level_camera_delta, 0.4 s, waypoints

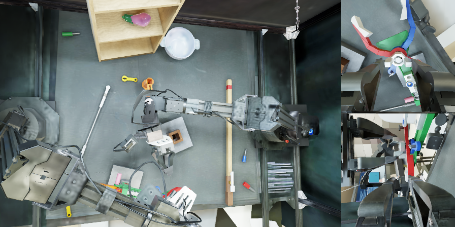R 172 686 -130, 24 12 -97, -7 99 10, 18. L 168 679 -226, 1 100 1, -62 2 -78, 41. Camera 850, 25 96 7, 97 -26 0

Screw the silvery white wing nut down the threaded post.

R500500500500500500499 L500501500500575501489
